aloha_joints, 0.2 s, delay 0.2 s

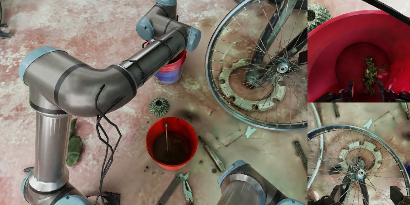R joints 44 -127 110 -95 -71 -40, 373 -377 432, 48 -2 -88, 3 100 -1, 88. L joints 57 -52 69 -107 -90 22, 689 21 122, 0 0 -100, 82 58 0, 43. Camera 5 15 882, 49 8 -87, 2 -100 -8
[0.994, -0.903, 1.206, -1.873, -1.574, 0.386, 0.49, 0.773, -2.212, 1.916, -1.657, -1.235, -0.703, 1.00]

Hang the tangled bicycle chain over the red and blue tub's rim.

[1.001, -0.913, 1.283, -2.035, -1.583, 0.218, 0.34, 0.773, -2.212, 1.916, -1.657, -1.235, -0.703, 1.00]
